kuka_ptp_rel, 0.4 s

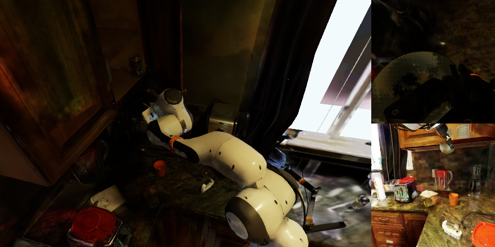R joints -31 -2 40 -100 -4 141 -138, 709 108 460, 65 5 -76, -37 -85 -37, 8. Camera -63 316 1062, 70 -35 -62, -45 -89 0

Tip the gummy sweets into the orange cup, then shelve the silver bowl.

PTP_REL {A1 2.78, A2 8.97, A3 -0.06, A4 13.56, A5 -10.66, A6 2.66, A7 -8.48}
GRIP(0.0)
